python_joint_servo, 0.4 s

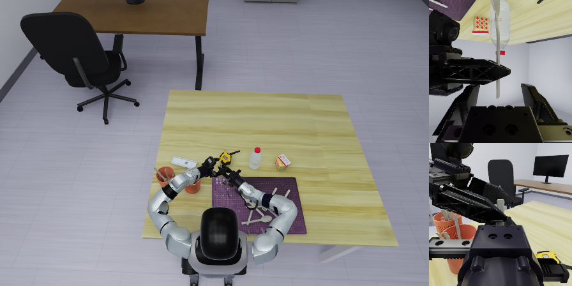R joints -71 -47 98 -1 -98 29 10, 368 26 195, 63 77 0, 77 -63 1, 9. L joints -56 46 -35 -8 -70 41 -8, 370 24 218, 58 -75 -30, 79 61 -1, 56. Camera -184 20 1184, 57 4 -82, 9 -100 1
right.servo_j([-1.247, -0.823, 1.707, -0.013, -1.705, 0.513, 0.170])
right.gripper.move(0.009)
left.servo_j([-0.975, 0.799, -0.615, -0.135, -1.216, 0.723, -0.136])
left.gripper.move(0.056)

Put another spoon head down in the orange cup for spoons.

right.servo_j([-1.246, -0.823, 1.706, -0.015, -1.705, 0.518, 0.171])
right.gripper.move(0.000)
left.servo_j([-0.977, 0.800, -0.614, -0.132, -1.216, 0.734, -0.139])
left.gripper.move(0.000)
